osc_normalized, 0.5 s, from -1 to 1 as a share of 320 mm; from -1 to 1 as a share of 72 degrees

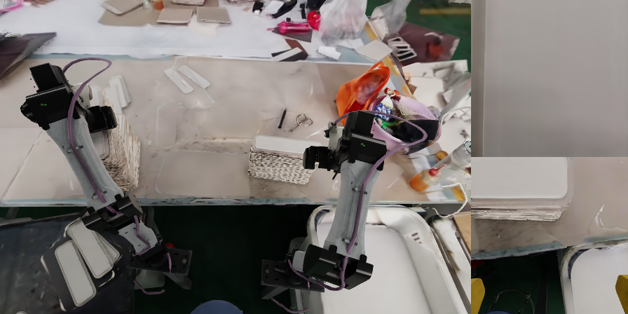R 274 -272 295, 44 1 -90, 1 -100 0, 94. L 265 408 377, 51 24 -83, 43 -90 0, 72. Camera -157 -26 923, 55 4 -83, 11 -99 3

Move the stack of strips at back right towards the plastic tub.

[0.000, 0.000, 0.000, 0.000, 0.000, 0.000, -1.00, 0.212, -0.394, -0.047, -0.018, -0.029, -0.110, 0.34]
